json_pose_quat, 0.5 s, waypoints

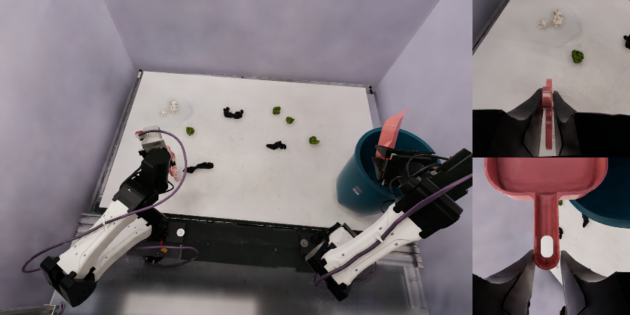R 171 -327 386, 81 -13 -57, -58 -6 -81, 26. L 238 294 198, 92 27 -28, 30 -95 7, 8. Camera -161 19 947, 46 3 -89, 8 -100 1
{"right": {"position": [0.171, -0.327, 0.386], "rotation": [0.272, -0.624, 0.629, -0.374], "gripper": 0.026}, "left": {"position": [0.238, 0.294, 0.198], "rotation": [0.062, -0.788, -0.144, -0.596], "gripper": 0.008}}

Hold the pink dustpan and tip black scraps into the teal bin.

{"right": {"position": [0.159, -0.333, 0.380], "rotation": [0.142, -0.759, 0.475, -0.422], "gripper": 0.000}, "left": {"position": [0.238, 0.295, 0.181], "rotation": [0.096, -0.803, -0.141, -0.571], "gripper": 0.002}}
